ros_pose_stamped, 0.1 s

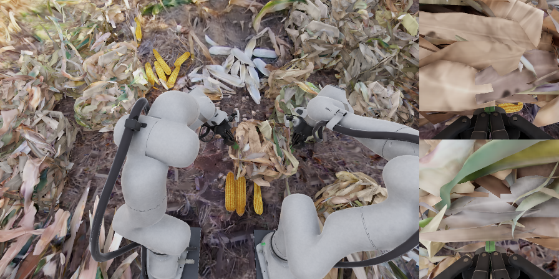R 420 -318 260, -38 35 -86, 91 -6 -42, 0. L 432 -53 263, -37 -63 -68, -89 5 45, 1. Camera -154 38 1245, 53 3 -85, 4 -100 -1
right_pose: {position: {x: 0.4205, y: -0.3182, z: 0.2602}, orientation: {x: -0.726, y: -0.634, z: 0.029, w: 0.264}}
right_gripper: {position: 0.0000}
left_pose: {position: {x: 0.4315, y: -0.0535, z: 0.2625}, orientation: {x: 0.685, y: -0.609, z: 0.076, w: 0.393}}
left_gripper: {position: 0.0005}

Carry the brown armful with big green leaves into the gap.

right_pose: {position: {x: 0.4362, y: -0.3696, z: 0.2506}, orientation: {x: -0.721, y: -0.640, z: 0.019, w: 0.264}}
right_gripper: {position: 0.0004}
left_pose: {position: {x: 0.4398, y: -0.1736, z: 0.2494}, orientation: {x: 0.685, y: -0.587, z: 0.101, w: 0.420}}
left_gripper: {position: 0.0001}
